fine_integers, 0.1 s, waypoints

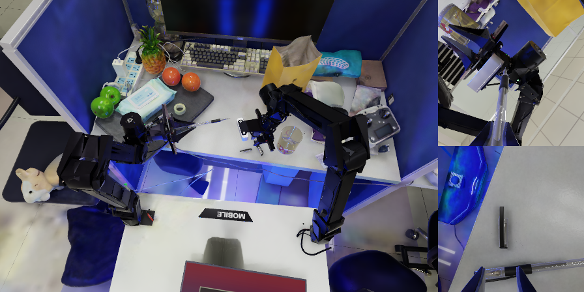R 301 -86 69, -12 32 -94, 94 33 -1, 23. L 275 135 177, 33 -94 0, 62 22 76, 8. Camera -176 14 894, 47 3 -88, 9 -100 1
30110,-8608,6945,-16473,-23094,-2731,2290,27472,13531,17689,13659,7956,-2926,845

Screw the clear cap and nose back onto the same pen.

30087,-7582,4981,-16390,-23063,-2855,2396,27424,13513,17698,13612,8065,-3025,0
